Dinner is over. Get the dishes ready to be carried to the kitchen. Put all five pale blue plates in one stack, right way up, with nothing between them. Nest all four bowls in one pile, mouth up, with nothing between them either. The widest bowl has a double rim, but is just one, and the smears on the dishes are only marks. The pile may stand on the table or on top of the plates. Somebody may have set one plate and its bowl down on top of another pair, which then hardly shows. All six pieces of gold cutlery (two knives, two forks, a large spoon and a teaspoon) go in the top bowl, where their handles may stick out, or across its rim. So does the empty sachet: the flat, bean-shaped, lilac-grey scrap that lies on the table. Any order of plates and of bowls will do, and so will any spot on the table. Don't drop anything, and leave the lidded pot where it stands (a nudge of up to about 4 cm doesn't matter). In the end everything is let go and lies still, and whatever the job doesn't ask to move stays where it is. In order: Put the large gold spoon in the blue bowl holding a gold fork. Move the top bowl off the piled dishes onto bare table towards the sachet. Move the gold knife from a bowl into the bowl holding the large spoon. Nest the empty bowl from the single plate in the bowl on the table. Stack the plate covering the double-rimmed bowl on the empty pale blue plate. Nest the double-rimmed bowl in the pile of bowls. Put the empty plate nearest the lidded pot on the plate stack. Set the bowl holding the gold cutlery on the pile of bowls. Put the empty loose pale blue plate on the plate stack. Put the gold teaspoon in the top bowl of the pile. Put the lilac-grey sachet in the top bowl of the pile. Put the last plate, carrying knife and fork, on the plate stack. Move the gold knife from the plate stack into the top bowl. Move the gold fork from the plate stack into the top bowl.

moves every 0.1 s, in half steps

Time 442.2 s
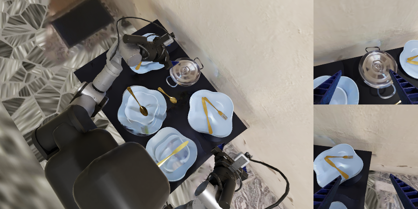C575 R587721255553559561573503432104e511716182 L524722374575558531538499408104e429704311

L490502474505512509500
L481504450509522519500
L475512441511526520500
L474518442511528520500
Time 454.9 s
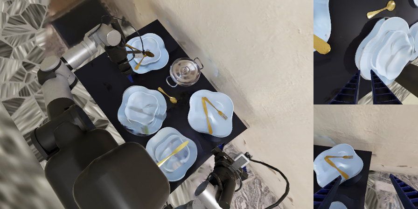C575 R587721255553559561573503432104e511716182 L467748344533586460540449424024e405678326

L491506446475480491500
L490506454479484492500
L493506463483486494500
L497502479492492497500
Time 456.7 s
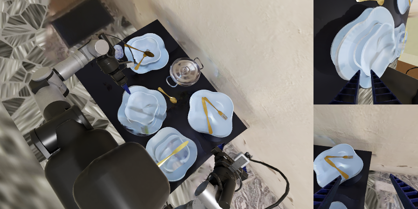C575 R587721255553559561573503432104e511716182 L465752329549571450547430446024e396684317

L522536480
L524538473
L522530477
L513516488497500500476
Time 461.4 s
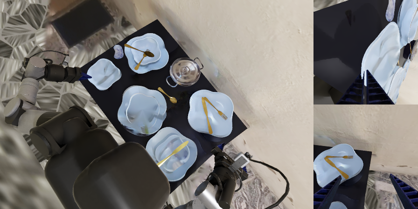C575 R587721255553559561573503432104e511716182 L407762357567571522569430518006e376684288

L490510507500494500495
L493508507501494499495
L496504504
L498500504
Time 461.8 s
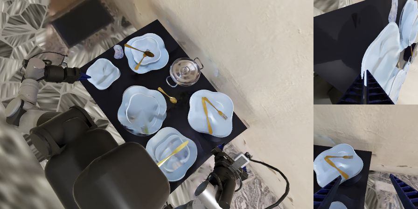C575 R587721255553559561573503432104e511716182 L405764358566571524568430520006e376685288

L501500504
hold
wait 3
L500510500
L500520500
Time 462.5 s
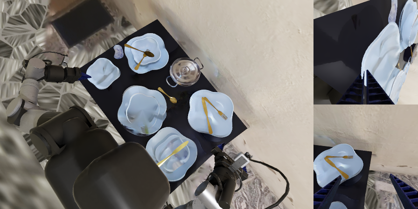C575 R587721255553559561573503432104e511716182 L405765358566571525568429519006e377685289

L500528497500500503495
L499528496
L502514496499500501514
L504502499
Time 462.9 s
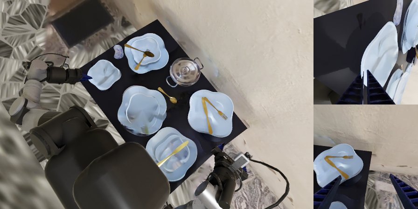C575 R587721255553559561573503432104e511716182 L406768358565571525569430519013e378687289

L506498500500500500508
L503498497
L488490490
L471482486
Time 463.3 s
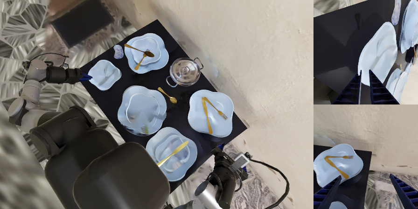C575 R587721255553559561573503432104e511716182 L405766358566571525568430519018e377686288

L464472484
L462464486
L497458476500506503500
L530458467501512504500
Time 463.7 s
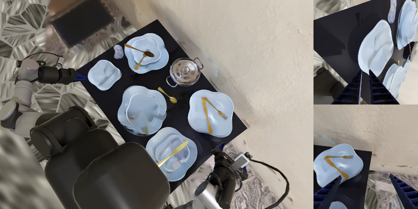C575 R587721255553559561573503432104e511716182 L402759354566572524569430518018e373681284

L548472458501516504500
L550486454500516506500
L553494451500516506500
L553496448500516506500
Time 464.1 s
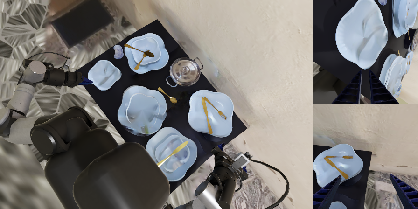C575 R587721255553559561573503432104e511716182 L412755345565574518573433510018e370678276

L553496448500516506500
L553496451501516504500e498500472
L554496450501516504500e500502473
L556494448500516503500
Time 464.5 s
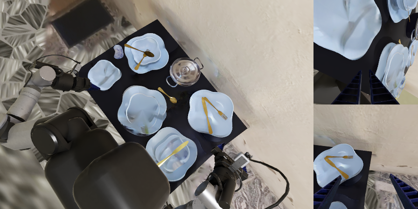C575 R587721255553559561573503432104e511716182 L423754336564576511576435501018e370678270

L547496456500514503500
L546496455500514506500
L550496451500514506500
L556494448501516504500
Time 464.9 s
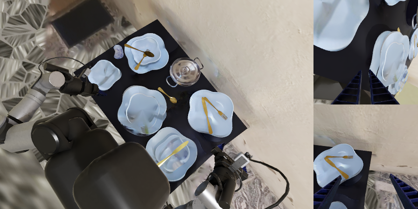C575 R587721255553559561573503432104e511716182 L433753327562578505578438493018e369676268

L535498465500512503500
L537496463500512503508
L547498456500514506508
L559494448500518506505
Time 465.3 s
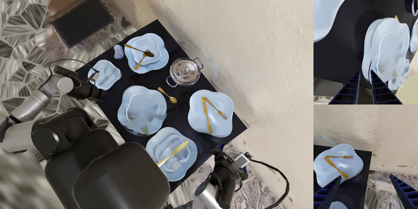C575 R587721255553559561573503432104e511716182 L442752319560580500579440486025e369676269

L537496466500512503500
L538494465501512501500e506512500
L547498456501514504500e507516505
L561492449500516503500
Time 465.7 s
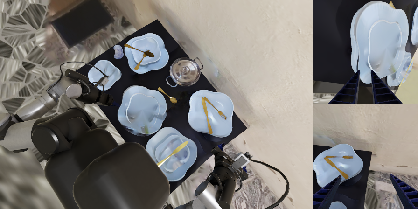C575 R587721255553559561573503432104e511716182 L451752311558582495579443479025e370677270

L538494465500512503500
L538498465500512503500
L547502456501514504500
L559498448500518503500
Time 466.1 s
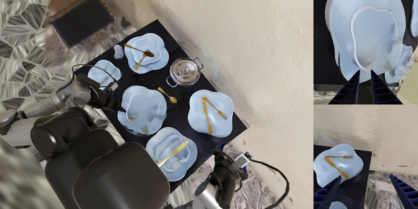C575 R587721255553559561573503432104e511716182 L460751304555583491579445472025e371681274

L538498465499512501500
L538498465501512501500
L544504456501514504500
L559498448500518503500
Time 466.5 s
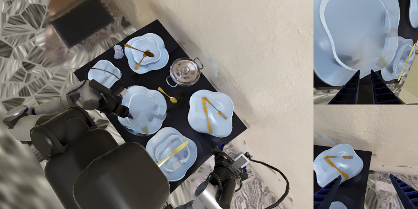C575 R587721255553559561573503432104e511716182 L469752296552585486577447465025e376687280

L537500466500512503500
L538498465500512503500
L545502458500514506500
L560496450501518501500
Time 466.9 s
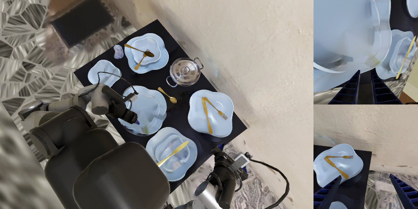C575 R587721255553559561573503432104e511716182 L478752288547586482575450457025e384694286

L538498465501512501500
L538498465500512503500
L547502456501514504500
L557500450500516503500e579550517
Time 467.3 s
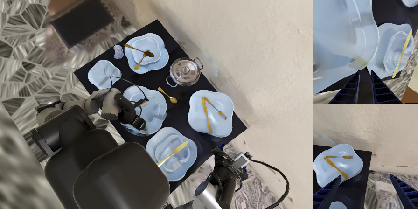C575 R587721255553559561573503432104e511716182 L487752280543587478572452450025e395702291

L537500466499510501500
L537502469500510503500
L544506459501514507500
L557502450501516504500
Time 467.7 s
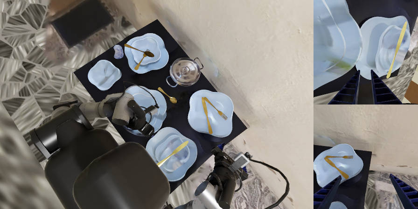C575 R587721255553559561573503432104e511716182 L496752272539589475569454444025e409709294

L537502469501510501500
L535506467500510503500e554504529
L544512459500514506500e574504532
L537508469503512503500
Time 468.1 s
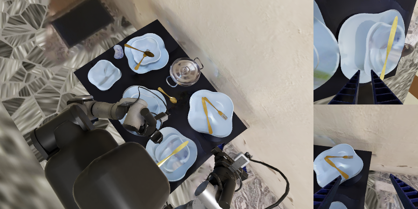C575 R587721255553559561573503432104e511716182 L505753265535589472565455438025e422711298

L534508469501510504500
L543510461500514506500
L529506473500510503500e549494520
L523508478501508501500e542488524
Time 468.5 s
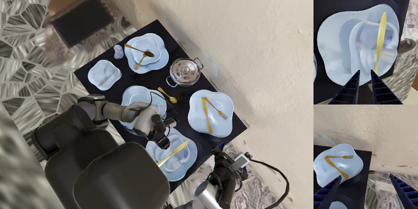C575 R587721255553559561573503432104e511716182 L512755259531590469561456434025e434711298

L528512477503508503500
L532508470501508504500
L516506485500506503500
L512506489501504501500e525488518
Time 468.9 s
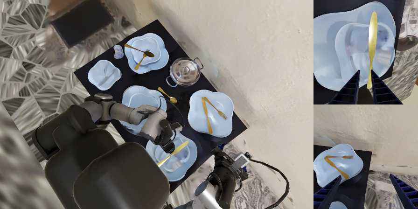C575 R587721255553559561573503432104e511716182 L516756254528591468558458431025e441711299

L513508488501504501500e528486521
L515506489501506501500
L510506490
L510504488501504501500
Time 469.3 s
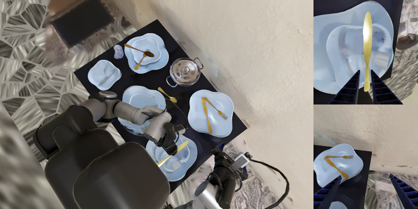C575 R587721255553559561573503432104e511716182 L519757252526591468557458429025e446709301

L509506489e522488512
L510506490501504501500e522486515
L509506495
L506504495
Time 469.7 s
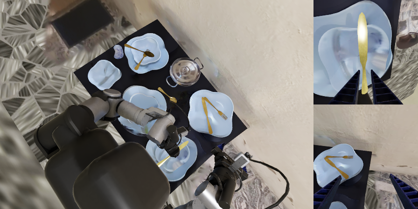C575 R587721255553559561573503432104e511716182 L521757251525591468556459428025e449707302

hold
hold
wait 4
L500514497
L500526494
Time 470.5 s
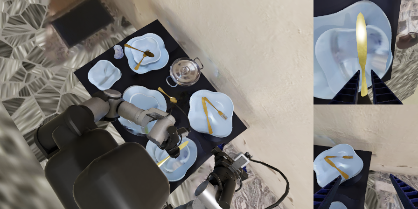C575 R587721255553559561573503432104e511716182 L522759250525591468555459427025e450707302

L497530491
L499528493
L499518496499500501475
L497506500499500501475
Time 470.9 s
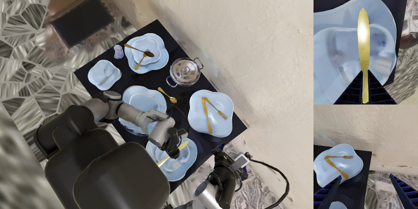C575 R587721255553559561573503432104e511716182 L522764249525591468555459427011e449708301

L497500500500500500489
L497500500500500500491
L497500500500500500491
L497502500499500501491
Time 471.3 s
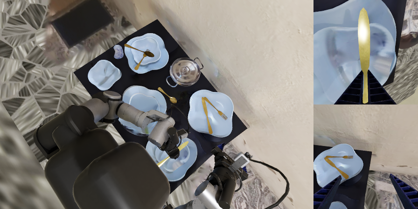C575 R587721255553559561573503432104e511716182 L522764249525591467555459427011e449708301

L499488501
L501474501
L504452502
L503438500
